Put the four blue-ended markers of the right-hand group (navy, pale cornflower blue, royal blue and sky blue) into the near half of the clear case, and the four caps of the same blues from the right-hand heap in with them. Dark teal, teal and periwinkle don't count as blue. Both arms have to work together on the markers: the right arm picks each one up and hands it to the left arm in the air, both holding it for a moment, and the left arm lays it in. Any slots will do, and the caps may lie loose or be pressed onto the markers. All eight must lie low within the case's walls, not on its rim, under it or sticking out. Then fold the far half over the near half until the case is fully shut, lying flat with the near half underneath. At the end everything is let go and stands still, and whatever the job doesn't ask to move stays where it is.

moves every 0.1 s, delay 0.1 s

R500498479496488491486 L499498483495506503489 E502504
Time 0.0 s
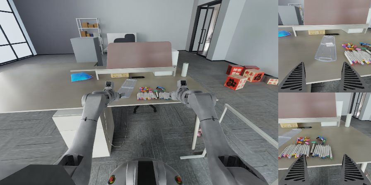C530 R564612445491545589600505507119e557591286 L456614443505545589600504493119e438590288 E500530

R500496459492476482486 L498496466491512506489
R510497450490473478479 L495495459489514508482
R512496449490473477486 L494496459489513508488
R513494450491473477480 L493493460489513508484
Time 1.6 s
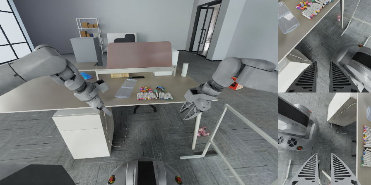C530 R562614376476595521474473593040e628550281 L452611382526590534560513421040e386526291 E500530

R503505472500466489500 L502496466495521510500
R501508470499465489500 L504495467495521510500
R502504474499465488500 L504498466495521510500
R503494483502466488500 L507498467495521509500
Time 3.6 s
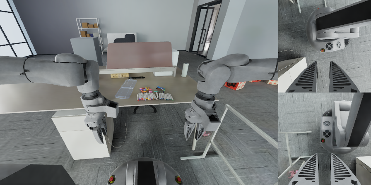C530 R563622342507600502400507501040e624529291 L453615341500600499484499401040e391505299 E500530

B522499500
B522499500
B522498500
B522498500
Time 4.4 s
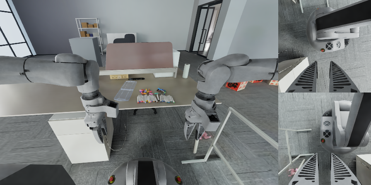C531 R565624340507600502400507500040e626532290 L454618339500600499485499401040e393508297 E500530

B522497500
B522497500
B522497500
B522497500
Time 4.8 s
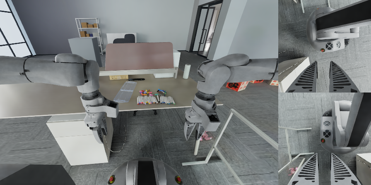C530 R561621341507600501400507501040e622529290 L450615342500600499484499401040e388505300 E500530

B522498500
B522498500
B522498500
B522498500
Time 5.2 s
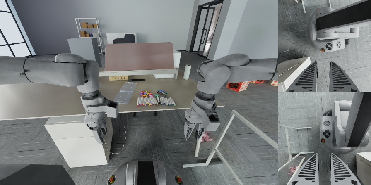C530 R564625342507600502400507500040e625533292 L453619341500600499485499401040e392509299 E500530

B522497500
B522497500
B522497500
B522497500
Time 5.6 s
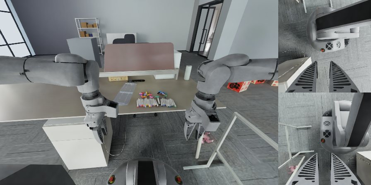C531 R564623343507600502400507500040e626531292 L454617342500600499485499401040e392507299 E500530

B522497500
B522498500
B522498500
B522498500
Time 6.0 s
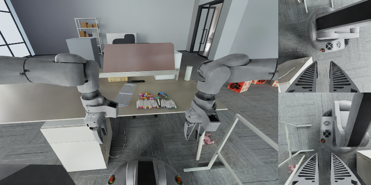C530 R566622343507600502400507499040e628530293 L456616341500600499486499401040e395506299 E500530

B522497500
B522497500
B522497500
B522497500
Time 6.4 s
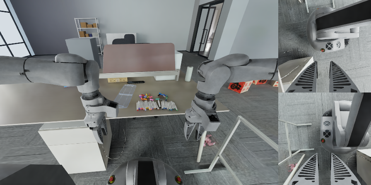C530 R559620341507600502400507500040e621528291 L449614340500600499485499401040e387504297 E500530

B522498500
B522498500
B522498500
B522498500
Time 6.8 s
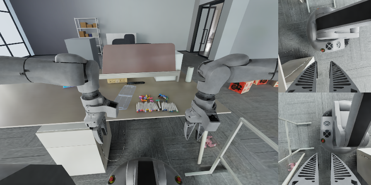C529 R563622342507600501400507502040e624529291 L452616343500600499483499401040e390505302 E500530

B522497500
B522497500
B522497500
B522497500
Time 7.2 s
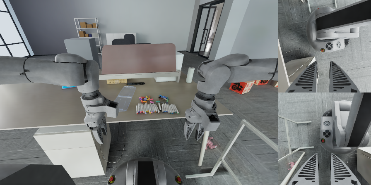C530 R564626343507600502400507500040e625534293 L453620342500600499485499401040e392510300 E500530

B522497500
B522498500
B522498500
B522498500
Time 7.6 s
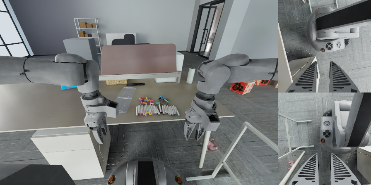C530 R565623344507600502400507500040e626531293 L454617343500600499484499401040e393507301 E500530

B522497500
B522497500
B522497500
B522497500
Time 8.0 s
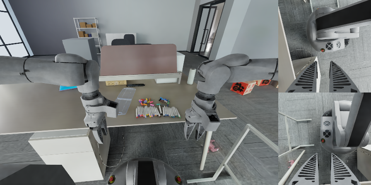C530 R562620342507600501400507502040e623528291 L451614343500600499483499401040e389504301 E500530

B522498500
B522498500
B522498500
B522498500
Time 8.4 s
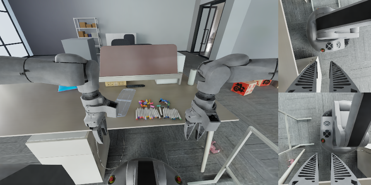C530 R565625342507600502400507499040e627533292 L454619340500600499486499401040e393509298 E500530

B522497499
B522497500
B522497500
B522497500
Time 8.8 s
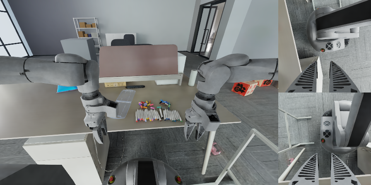C529 R562620344507600502400507501040e624528293 L452614343500600499484499401040e390504301 E500530

B522497500
B522498500
B522498500
B522498500
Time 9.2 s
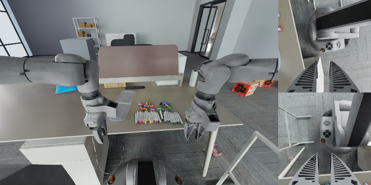C530 R565621345507600502400507500040e626528294 L454615344500600499485499401040e393504302 E500530

B522498500
B522497500
B522497500
B522497500
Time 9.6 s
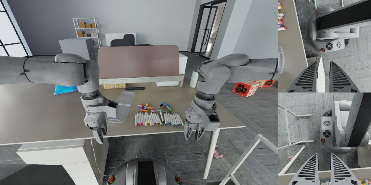C530 R562622341507600502400507500040e624530290 L452616340500600499485499401040e390506297 E500530

B522497500
B522497500
B522498500
B522498500
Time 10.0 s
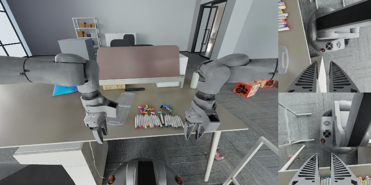C530 R563622343507600502400507500040e625529293 L452615342500600499485499401040e391505299 E500530

B522498500
B522497500
B522497500
B522497500
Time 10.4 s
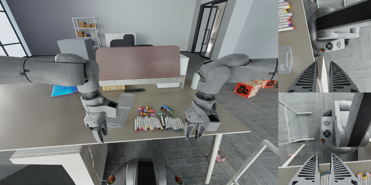C531 R563625341507600502400507501040e624533291 L452619341500600499484499401040e391509300 E500530

B522497500
B522498500
B522498500
B522498500
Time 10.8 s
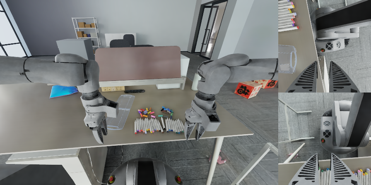C530 R562623342507600502400507500040e623531292 L451617341500600499485499401040e390507299 E500530

B522498500
B522497500
B522497500
B522497500
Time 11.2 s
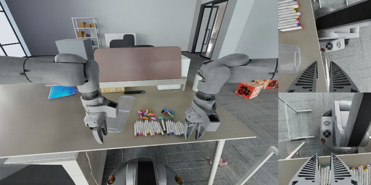C530 R561618346507600502400507500040e623526295 L451612345500600499484499401040e389502303 E500530

B522497500
B522498500
B522498500
B522498500
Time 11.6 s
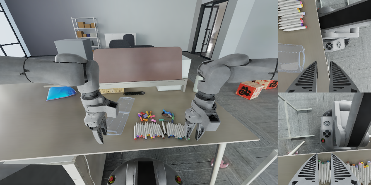C529 R562620345507600502400507500040e624527294 L452613344500600499485499401040e390503302 E500530

B522497500
B522497500
B522497500
B522497500
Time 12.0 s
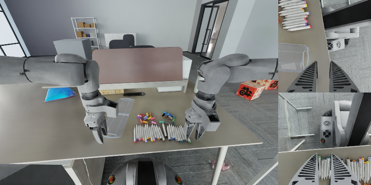C530 R566623341507600501400507501040e627530290 L455616342500600499483499401040e393506300 E500530

B522498500
B522498500
B522498500
B522497500
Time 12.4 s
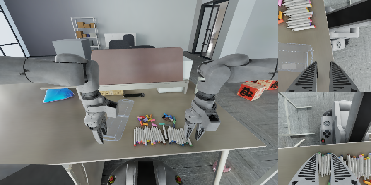C530 R559618344507600501400507501040e620526292 L449612344500600499484499401040e387502302 E500530

B522497500
B522497500
B522497500
B522498500
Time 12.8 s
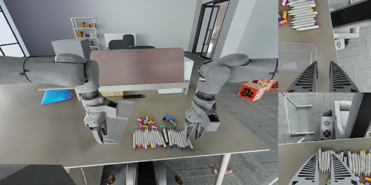C529 R565622344507600502400507500040e626530293 L454616343500600499484499401040e393506301 E500530

B522498500
B522498500
B522498500
B522497500
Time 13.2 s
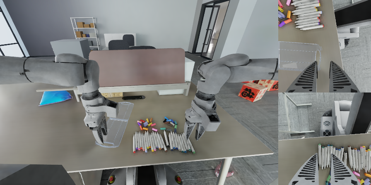C530 R562624342507600502400507501040e624532291 L452618342500600499484499401040e390508300 E500530

B522497500
B522497500
B522497500
B522497500
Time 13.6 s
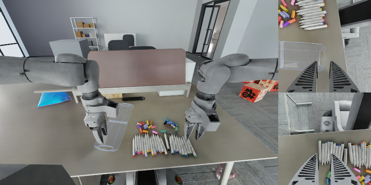C531 R562625343507600502400507500040e624532293 L452619342500600499485499401040e390508300 E500530

B522498500
B522498500
B522498500
B522498500
